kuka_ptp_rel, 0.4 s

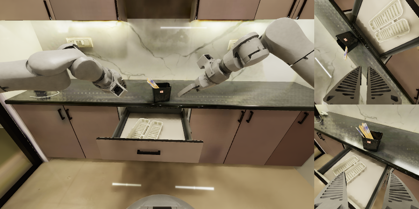R joints -4 -55 -41 -103 113 -74 -38, 510 -146 213, 61 34 -72, 49 -87 0, 119. L joints -27 78 96 -135 30 23 -54, 510 209 229, 80 -11 -59, -39 65 -65, 17. Base. Camera -121 24 503, 86 0 -50, 1 -100 0

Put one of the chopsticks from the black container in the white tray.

L: GRIP(17.0)
SET_base({forward 18.5, left -5.0, turn_left -0.27})
